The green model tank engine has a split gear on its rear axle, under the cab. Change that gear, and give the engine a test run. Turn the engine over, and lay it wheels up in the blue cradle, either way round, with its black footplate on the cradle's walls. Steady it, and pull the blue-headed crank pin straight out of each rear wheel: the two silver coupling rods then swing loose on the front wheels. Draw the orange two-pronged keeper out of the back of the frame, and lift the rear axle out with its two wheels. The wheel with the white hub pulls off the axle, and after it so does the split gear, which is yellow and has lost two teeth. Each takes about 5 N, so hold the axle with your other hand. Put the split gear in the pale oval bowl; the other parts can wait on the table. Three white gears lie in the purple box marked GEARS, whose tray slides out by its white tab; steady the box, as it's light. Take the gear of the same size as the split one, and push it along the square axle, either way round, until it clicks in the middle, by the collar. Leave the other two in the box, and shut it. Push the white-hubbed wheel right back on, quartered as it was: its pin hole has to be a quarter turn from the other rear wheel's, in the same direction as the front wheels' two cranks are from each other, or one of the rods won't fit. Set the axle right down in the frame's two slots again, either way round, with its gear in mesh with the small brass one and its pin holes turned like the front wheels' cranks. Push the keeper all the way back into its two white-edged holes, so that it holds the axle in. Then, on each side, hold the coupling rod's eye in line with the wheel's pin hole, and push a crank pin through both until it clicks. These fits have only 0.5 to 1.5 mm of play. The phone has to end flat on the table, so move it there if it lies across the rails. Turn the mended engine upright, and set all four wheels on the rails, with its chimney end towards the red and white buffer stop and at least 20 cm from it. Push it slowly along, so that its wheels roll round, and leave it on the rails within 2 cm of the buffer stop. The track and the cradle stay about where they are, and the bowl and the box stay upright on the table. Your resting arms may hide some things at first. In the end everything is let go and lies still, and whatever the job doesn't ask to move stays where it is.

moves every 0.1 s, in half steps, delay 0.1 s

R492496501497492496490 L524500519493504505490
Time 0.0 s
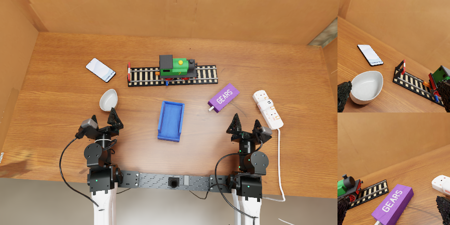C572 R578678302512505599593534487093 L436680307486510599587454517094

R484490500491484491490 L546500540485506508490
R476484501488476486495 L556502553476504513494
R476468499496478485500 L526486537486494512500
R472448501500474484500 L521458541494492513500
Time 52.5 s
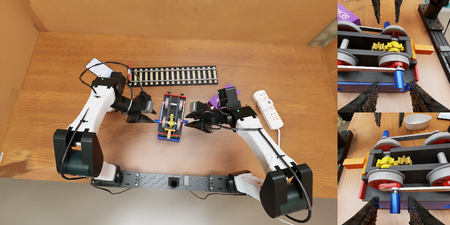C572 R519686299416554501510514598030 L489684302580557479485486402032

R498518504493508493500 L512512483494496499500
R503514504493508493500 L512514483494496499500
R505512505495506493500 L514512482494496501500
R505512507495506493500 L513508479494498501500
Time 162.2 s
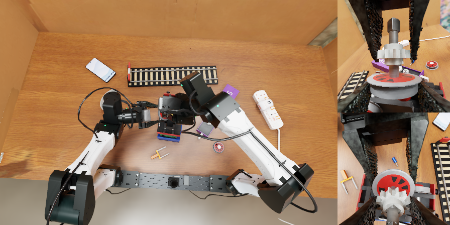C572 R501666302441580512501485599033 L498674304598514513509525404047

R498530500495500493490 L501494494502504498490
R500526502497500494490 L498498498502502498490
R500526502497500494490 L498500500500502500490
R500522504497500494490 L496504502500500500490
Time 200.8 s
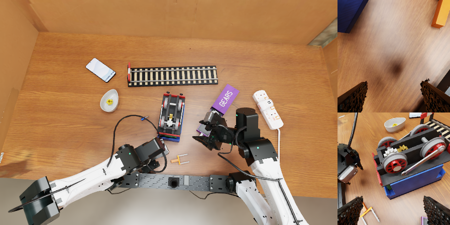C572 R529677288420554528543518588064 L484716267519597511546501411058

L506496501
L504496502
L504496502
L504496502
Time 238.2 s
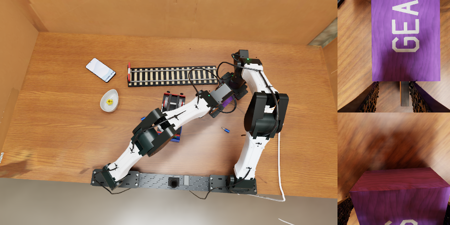C572 R577721350501600503565501424084 L555718329528592529569501428032

R526436505501490494500 L463404489497506496500
R524428503506484497500 L453386508499506492500
R522434499510476499500 L454370531506506483500
R522436488510470503500 L459360541511508479500
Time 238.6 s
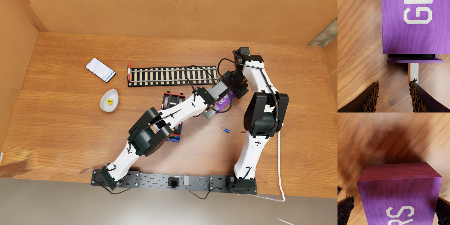C572 R577717349499600499565500424084 L546716327522595521569501428033

R525434491510472501500 L477376525511510479500
R528442485512468501500 L479380522508512481500
R528456481512464503500 L474380519508512481500
R528464471511460505500 L464368530509510479500
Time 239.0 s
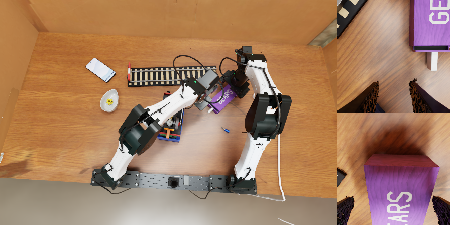C572 R575713348494600500571504430084 L537709332523595519568498427033

R529468475512464503500 L480368532515508478500
R527470475512464503500 L475360541519508478500
R525470473512460503500 L459356554521506480500
R525470477512466501500 L465366552522504483500
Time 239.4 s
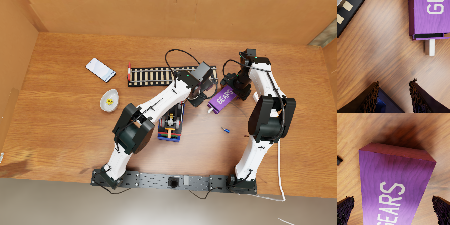C572 R575713344488599500578509439084 L532703331527596511565491424033

R525470477514464502500 L457362559524502483500
R526470481512470499500 L482378534522506483500
R527472473512466501500 L479374526521510480500
R526472471516462504500 L465370526519510478500
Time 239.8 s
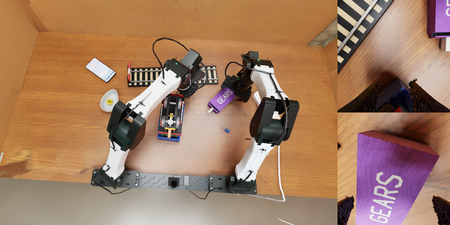C572 R575713342484599500584514447084 L523697339526596513566492425033

R524474465517458506500 L452360532519510476500
R523472475516464502500 L470366529523510477500
R521472474518462502500 L468382516525514473500
R521474472520460504500 L457402503523516473500
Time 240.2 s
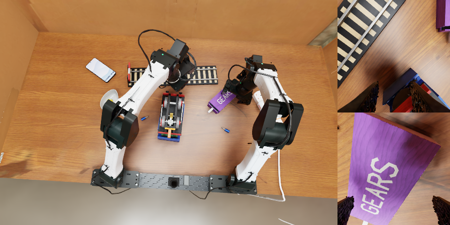C572 R575712338478598501588520458084 L513691343529595512565490425033

R522476464519458506500 L436414496519516472500
R523476473518464502500 L454424496517514478500
R521476474520464502500 L461440487519514478500
R519476472524462505500 L460454479519516476500
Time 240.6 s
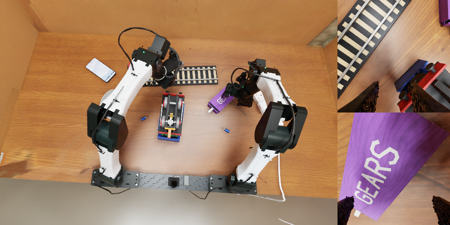C572 R575712334472596502591527469084 L502688345536592514562487423033

R520476466524460505500 L443460473519516476500
R519476472522466503500 L460450483521514478500
R517478474524464503500 L467454476523516479500
R517480472526462503500 L470464468525516477500
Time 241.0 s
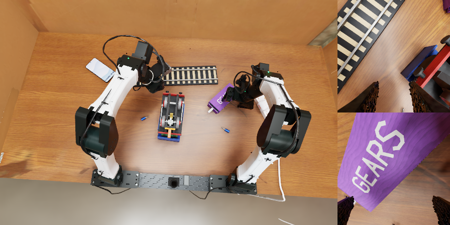C572 R575712331466594504592534481084 L492693342542590514559484421033

R518480466528460505500 L456472462525516475500
R517480472524466503500 L471462474523512479500
R517480474526466501500 L479466471527514479500
R516480472530464502500 L480474465531514478500
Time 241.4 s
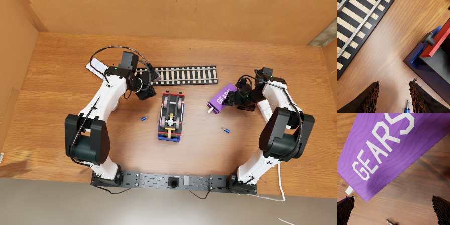C572 R575712327461592505592540494084 L483698337548586515556483419033

R516480466532462504500 L467484454529514477500
R516480472528466501500 L480472467524512481500
R515482474530466500500 L486474468528512481500
R514484469532466500500 L488478464535512480500
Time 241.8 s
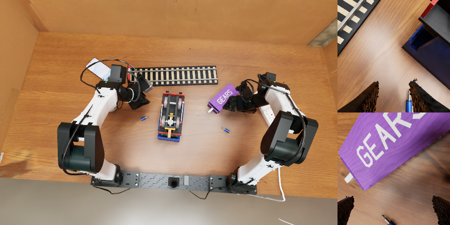C572 R575712324456589508590544507084 L477704330554582519553484417033

R514484463534464502500 L478490451535512478500
R514482471528468499500 L488478466530512482500
R511484473532468500500 L492482465532512484500
R512484471534468498500 L494484465538510482500
